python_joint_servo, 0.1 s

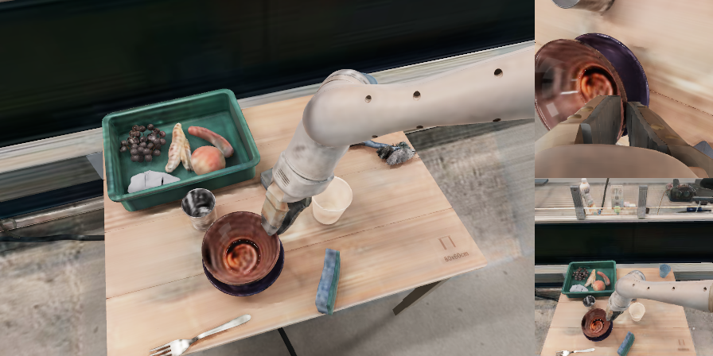R joints -14 42 61 96 -19 51 -145, 469 60 112, -9 41 -91, 20 -88 -42, 6. Camera 188 164 736, 53 -18 -83, -32 -95 0
arm.servo_j([-0.243, 0.729, 1.056, 1.672, -0.332, 0.892, -2.523])
arm.gripper.move(0.006)

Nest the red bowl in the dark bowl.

arm.servo_j([-0.239, 0.747, 1.048, 1.681, -0.348, 0.873, -2.516])
arm.gripper.move(0.000)
